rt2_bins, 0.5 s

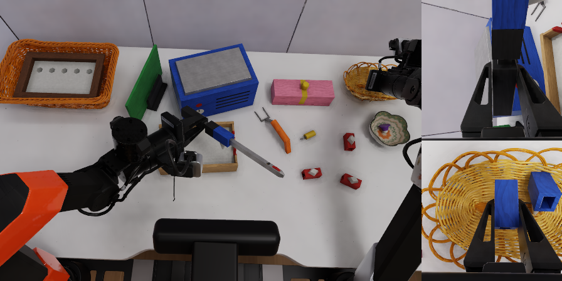R 530 -433 58, 67 -6 -74, -9 -100 -1, 20. L 327 30 150, 65 -71 -27, -40 -3 -91, 22. Camera 18 8 744, 41 0 -91, 4 -100 2

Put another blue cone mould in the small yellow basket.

0 128 128 128 127 129 127 161 128 128 128 128 128 128 255
